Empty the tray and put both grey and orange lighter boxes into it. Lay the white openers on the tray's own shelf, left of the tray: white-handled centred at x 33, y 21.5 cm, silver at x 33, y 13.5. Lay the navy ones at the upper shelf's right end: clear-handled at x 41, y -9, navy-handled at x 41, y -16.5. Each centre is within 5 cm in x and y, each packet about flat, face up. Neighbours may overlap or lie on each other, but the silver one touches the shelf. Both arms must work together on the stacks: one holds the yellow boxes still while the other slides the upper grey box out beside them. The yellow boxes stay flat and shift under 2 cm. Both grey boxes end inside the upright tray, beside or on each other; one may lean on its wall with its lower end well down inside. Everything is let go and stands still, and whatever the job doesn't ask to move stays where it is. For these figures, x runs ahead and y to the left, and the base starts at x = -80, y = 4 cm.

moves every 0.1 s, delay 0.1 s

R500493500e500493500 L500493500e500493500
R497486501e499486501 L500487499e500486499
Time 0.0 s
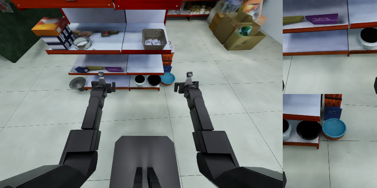C561 R578630346510555583599487497099e583605229 L439630347489554583599514504099e436604229

R497479501e499479501 L500480499e500479499
R498474501e499474501 L500475499e500474499
R499469501e500470501 L500470499e500470499
R499465500e500466500 L500467499e500466499
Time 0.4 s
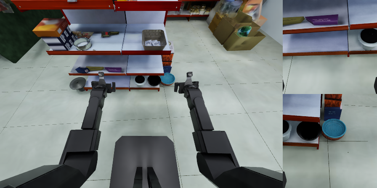C560 R571632348510556583599487497099e576607231 L433632350489554583599514503099e429607233

R498462501e499462500 L500462500e500462499
R499458502e499458500 L501459500e501458499
R499458502e499454500 L500458501e501454499
R499458502e499450500 L500458501e501450499
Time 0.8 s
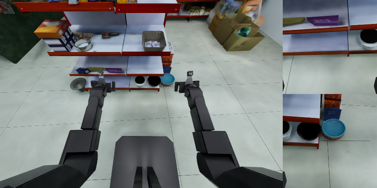C560 R575628345509556582599487499099e582605229 L436628344487555582599514506099e435604227

R499457502e498446500 L500458501e502447499
R499457502e497443500 L501457501e504443499
R499457503e495439500 L501457502e505439499
R499459503e494437500 L501458502e505437499
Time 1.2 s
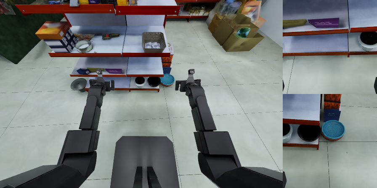C560 R579629348510557582599487497099e585609232 L440629349489555582599514504099e435609233

R499465503e493441499 L501465502e507441499
R499471503e493444499 L501471503e508444499
R500476503e492447499 L501476502e508447499
R500479502e492450499 L501479501e508450499
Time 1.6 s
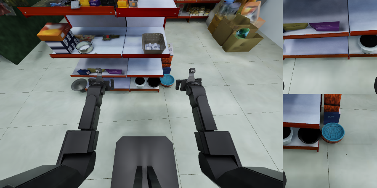C560 R575624348510555583599487497099e581606231 L436624349489554584599514504099e430606232

R500482501e492453499 L501481501e508453499
R499483501e493456499 L501484500e508456499
R500482501e494458499 L500484500e507459499
R499483500e494461499 L500483500e507462499
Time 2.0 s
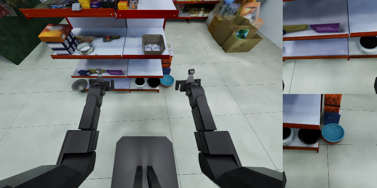C561 R573627347510555583599487497099e580607230 L434627349489554584599514504099e429607232

R499482501e494464499 L500484500e507465499
R499483500e494467499 L502484500e506468499
R499484500e495470499 L501484500e505470499
R501483500e496473499 L499483500e504473499
